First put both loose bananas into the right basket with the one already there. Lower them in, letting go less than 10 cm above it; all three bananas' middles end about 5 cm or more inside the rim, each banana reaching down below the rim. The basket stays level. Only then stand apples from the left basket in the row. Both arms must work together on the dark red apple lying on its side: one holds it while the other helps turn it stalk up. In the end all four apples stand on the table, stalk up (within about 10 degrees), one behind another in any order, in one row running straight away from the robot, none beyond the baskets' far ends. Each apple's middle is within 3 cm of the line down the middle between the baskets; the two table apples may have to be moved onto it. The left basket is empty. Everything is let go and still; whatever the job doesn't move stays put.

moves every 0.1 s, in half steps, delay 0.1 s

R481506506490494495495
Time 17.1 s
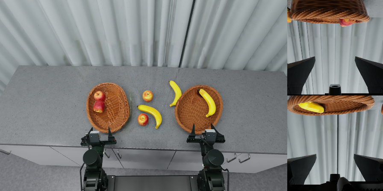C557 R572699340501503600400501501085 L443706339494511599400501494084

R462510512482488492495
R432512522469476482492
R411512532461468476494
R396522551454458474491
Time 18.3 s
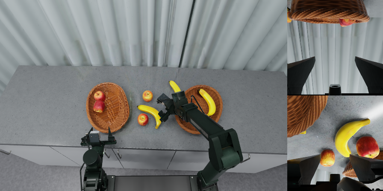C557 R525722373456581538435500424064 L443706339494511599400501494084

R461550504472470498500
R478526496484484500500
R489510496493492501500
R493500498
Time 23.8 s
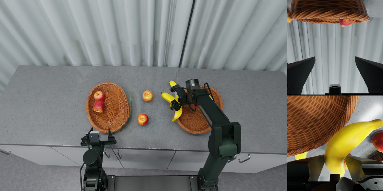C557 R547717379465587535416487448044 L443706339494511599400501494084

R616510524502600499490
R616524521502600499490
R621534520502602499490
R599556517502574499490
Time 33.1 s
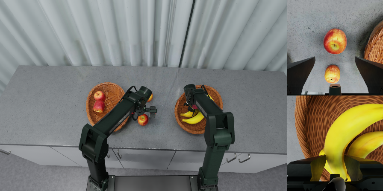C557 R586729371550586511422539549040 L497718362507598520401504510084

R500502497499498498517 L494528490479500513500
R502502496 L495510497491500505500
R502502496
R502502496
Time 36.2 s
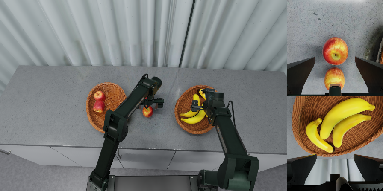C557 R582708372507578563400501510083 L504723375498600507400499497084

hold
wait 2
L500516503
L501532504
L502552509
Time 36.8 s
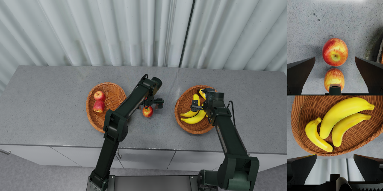C557 R582707372506577563400500509083 L504725375498600507400498497084

L502566511
L502560511
L504550510
L504528507503502500460
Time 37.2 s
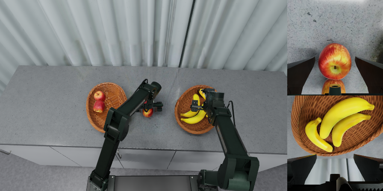C557 R582707372506577563400500509083 L504735376498600507400498497084

L502516506503502500460
L501508504500502500460
L501508504500500500460
L501508502500502500460
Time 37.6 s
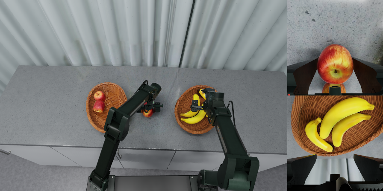C557 R582707372506577563400500509083 L504737376498600507400499497065

L501508502500502500460
L503508503
L503508503
L503488500
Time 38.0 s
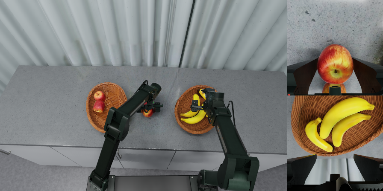C557 R582707372506577563400500509083 L504737376498600508400499497065

L506468498
L514456488
L521448476
L517464477
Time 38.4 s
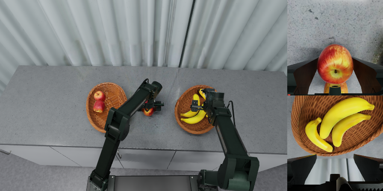C557 R582707372506577563400500509083 L506734376498600508400499498065

L505474488
L496482495
L495482497
L497484497
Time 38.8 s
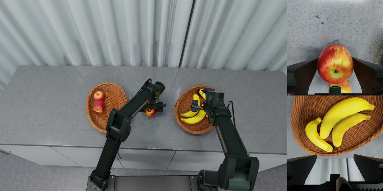C557 R582707372506577563400500509083 L508732374498600507400498499065

L497484497
L499486498
L499492498
L500496500
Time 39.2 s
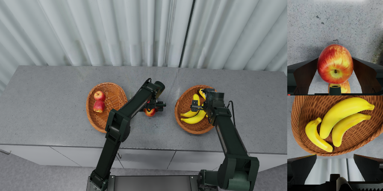C557 R582707372506577563400500509083 L508730374498600507400498498065

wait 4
L502502499
L503504497500504500490
L511526491
L518550487
L521548487
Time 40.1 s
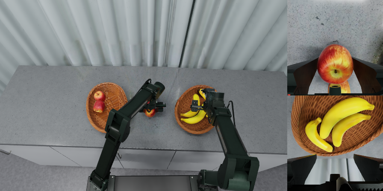C557 R582707372506577563400500509083 L508733373498600507400498498065

L519534494
L509522498502500499519
L504514499500500500519
L502508499498500501516
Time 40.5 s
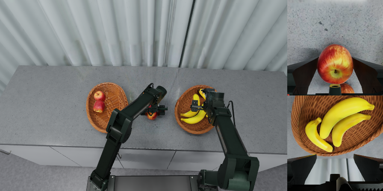C557 R582707372506577563400500509083 L510737372499600508400499499073

L502506499
L500508497
L500510497
L500506497
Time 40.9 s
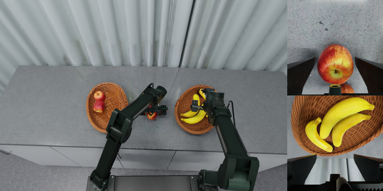C557 R582707372506577563400500509083 L511737372499600508400499499082

L500504497
hold
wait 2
L499480498
L499460498
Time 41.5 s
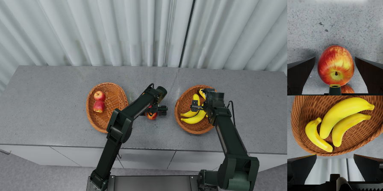C557 R582707372506577563400500509083 L511738372498600508400498499082

L500422516510500499500
L502394530518500500500
L506410580543500500500
L506444617561502500500
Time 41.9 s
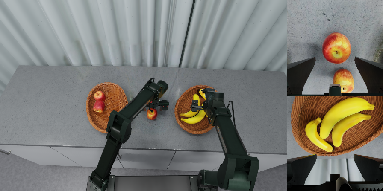C557 R582707372506577563400500509083 L511724377498599516400498499082

L474484610561502500500
L443496584555504500500
L450504565544502499500
L482508555536502498500
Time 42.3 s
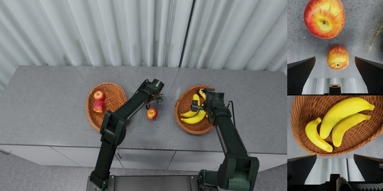C557 R582707372506577563400500509083 L504724392497589546400497499082

L506502532520504496500
L508492515510504496500
L505488509506502498500
L502488506
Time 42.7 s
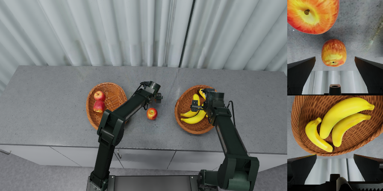C557 R582707372506577563400500509083 L503726396498584555400498499082

L502488506
L502488506
L502490506
L501492504
L501496502
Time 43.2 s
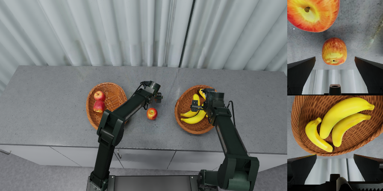C557 R582707372506577563400500509083 L503726397498583556400498500082

L501496502
hold
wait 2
L501512510
L503526519
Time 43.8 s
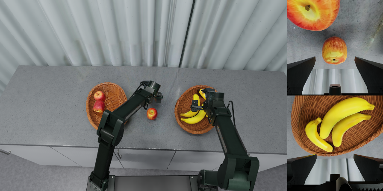C557 R582707372506577563400500509083 L504725397499583556400498500082

L504548531
L500566537
L499558533
L501542526
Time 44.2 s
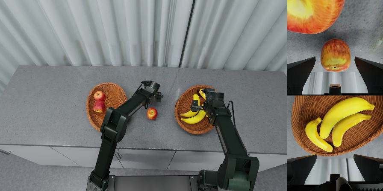C557 R582707372506577563400500509083 L504733403499582557400498500082

L503524516500502500460
L502516506500502500460
L503512500500500500460
L502514499497500500460
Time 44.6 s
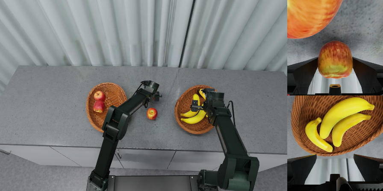C557 R582707372506577563400500509083 L504735406499582557400499500066

L500514497497500500460
L500514497497500500460
L500514497
L500512497
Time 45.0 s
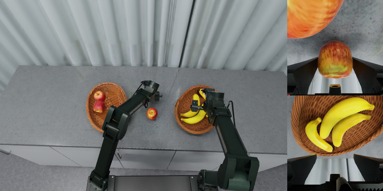C557 R582707372506577563400500509083 L504736406499582558400499500065

L503492500
L504470502
L512458514
L521452527
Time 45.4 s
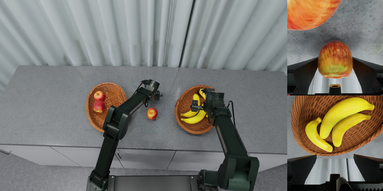C557 R582707372506577563400500509083 L505733407499583556400499500065

L515474514
L503496497
hold
hold
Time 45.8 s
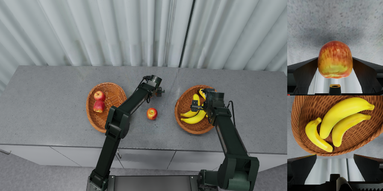C557 R582707372506577563400500509083 L507729410500583556400499501065

L498496501
L498496501
L498496501
L500496503
L500496503
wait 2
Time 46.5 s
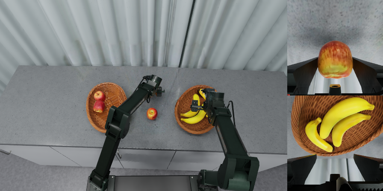C557 R582707372506577563400500509083 L507729410499583556400499500065

hold
L501494502500506500490
L503488503501510502490
L509512511500512500490
L517534520500512500490
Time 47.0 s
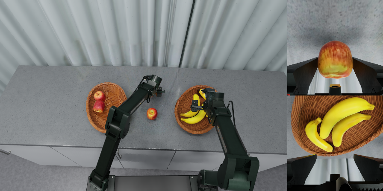C557 R582707372506577563400500509083 L507728410500582557400498503065

L517542520500508500490
L513540515
L511522512
L509514511
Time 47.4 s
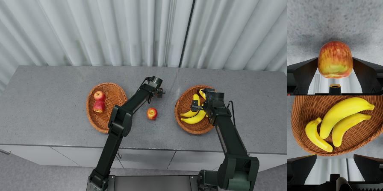C557 R582707372506577563400500509083 L510735413501583556400497506065

L504512505499502498519
L502512499497502500519
L502512496497504500515
L502506499
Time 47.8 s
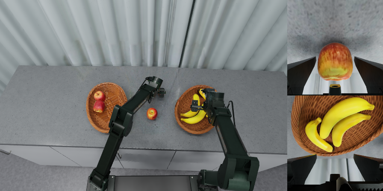C557 R582707372506577563400500509083 L510737414502582557400498506081

L502504499
hold
hold
hold
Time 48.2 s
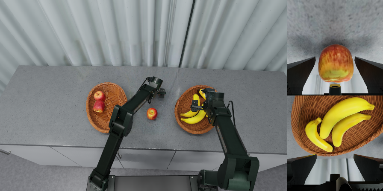C557 R582707372506577563400500509083 L511737414503582557400498507082

hold
hold
L499484490
L497468479
L494436460
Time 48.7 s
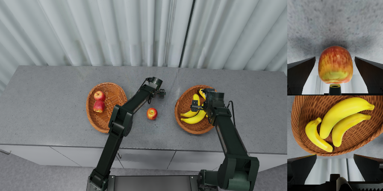C557 R582707372506577563400500509083 L510737413503583556400498508082

L492412446500498500500
L472398434495496507500
L448398428492494512500
L418412431489494518500
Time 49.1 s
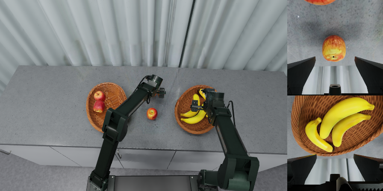C557 R582707372506577563400500509083 L508720403502583555400497508082

L396424439486494520500
L377440450483494523500
L369450453483494526500
L366468453484496524500
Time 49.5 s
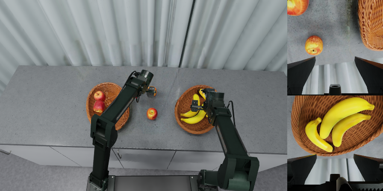C557 R582707372506577563400500509083 L489705393491587548401487505082

L366480453484498524500
L366502455486498523500
L367518457487498522500
L371534461487498519500
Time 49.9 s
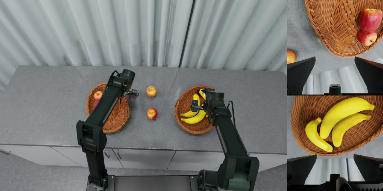C557 R582707372506577563400500509083 L463703384478589539404474505082

L376542467492498518500
L394552481493500517500
L408556492495500515500
L441548506496500511500
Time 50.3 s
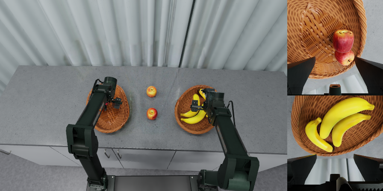C557 R582707372506577563400500509083 L440714378468590531407465505082

L466538513497500508500
L488520511
L494506502
hold
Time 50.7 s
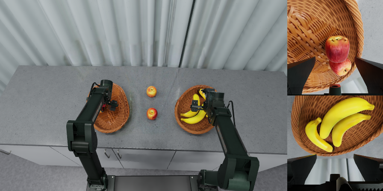C557 R582707372506577563400500509083 L434720379465589529408461506082

hold
hold
hold
hold
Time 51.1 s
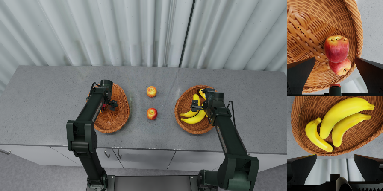C557 R582707372506577563400500509083 L434720379464589529408461506082

hold
L494514505
L488530511
L480550517
L477562523
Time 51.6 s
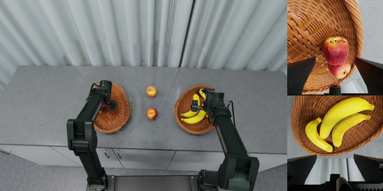C557 R582707372506577563400500509083 L432724380463589529408460506082

L482554521
L487542519
L496522514503502497460
L502512509502502499460
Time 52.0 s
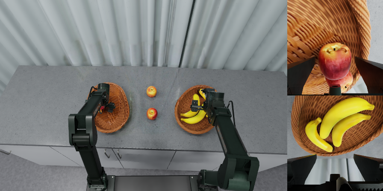C557 R582707372506577563400500509083 L428733383463588529409460505076

L504506505502502499460
L503506503500502497460
L503506503499502498460
L504506502499502498460
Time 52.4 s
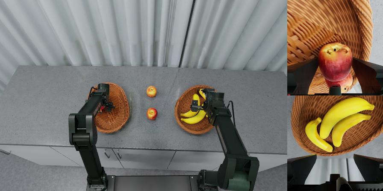C557 R582707372506577563400500509083 L428733384463588530409460505065

L504506502
L503506500
L517488496
L530470492
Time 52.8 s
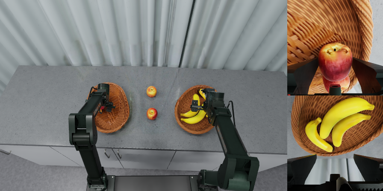C557 R582707372506577563400500509083 L428733384463588530409460506065

L555438484
L568408481
L556412483
L538434483
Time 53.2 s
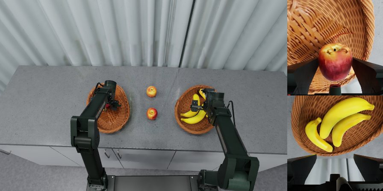C557 R582707372506577563400500509083 L440723382466589529408462509064

L512464487
L499478493
L493484498
L493484501504496502490
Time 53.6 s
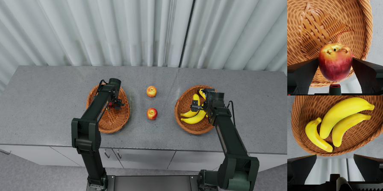C557 R582707372506577563400500509083 L443719380465589528408462508064

L494484502504498502490
L496484501
L496486501
L496492501
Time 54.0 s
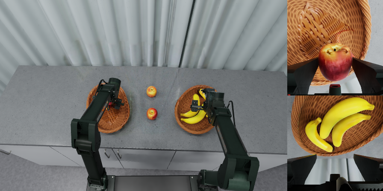C557 R582707372506577563400500509083 L443717380465589529408461507064

hold
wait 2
R479496497508500509500 L511490491502490493490
R458492494516500518500 L521482482502480485490
R416480491529496539500 L542468466502464469490
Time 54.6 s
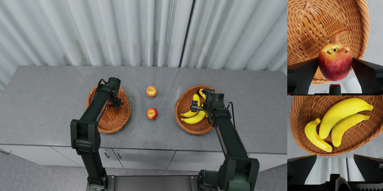C557 R580707371504576565400498509083 L443716379465589528407462503064

R387470489539494557500 L561458452503450458490
R363462486539488572500 L581450440501438446490
R355456486538482581500 L591444437501430441490
R351454484531474584500 L600446444501426438490
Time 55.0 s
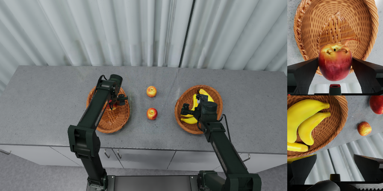C557 R558704368476557579407462499083 L454706371481595523405488471064

R350450483525468584500 L605448453500424436490
R350446480516460582500 L614454470500424436490
R350446477510454579500 L619458481499424438490
R361446475505450570500 L612466498500430442490
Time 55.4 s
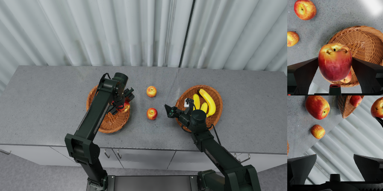C557 R530698364437524574441423475083 L474696364508597523431522431064

R370448473501448562500 L601472510501434446490
R404456478501458547500 L576480514500450460490
R432464483501468534500 L556488510499464472490
R465476491500484518500 L529498506500480484490
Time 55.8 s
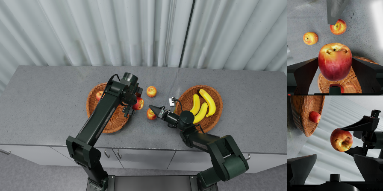C557 R507691360415498552480409464083 L491691365526592531470538413064

R488488495501494507500 L511502504499492493490
R497496497 L504504499
L503504497
L503504497
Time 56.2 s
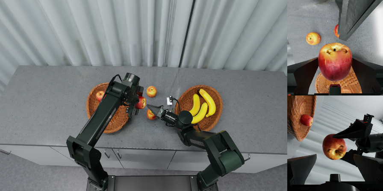C557 R505689359413493548487408463083 L493690365527590533478539411064

L503504497
hold
hold
hold
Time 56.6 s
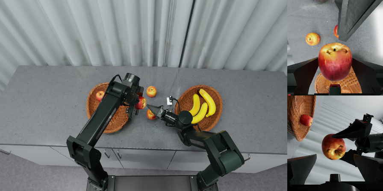C557 R505689359413493548487408463083 L494691365528590532478539411064

R485502508
R472504517
R454500527
R447498536
R454498532
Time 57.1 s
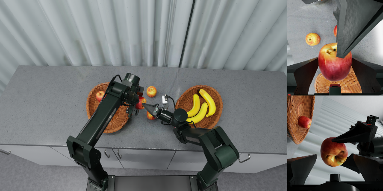C557 R498689362412493546488408462083 L494691365528590532477539411064

R467502526
R482502516499502498460
R492504509499502498460
R498498504502502499460
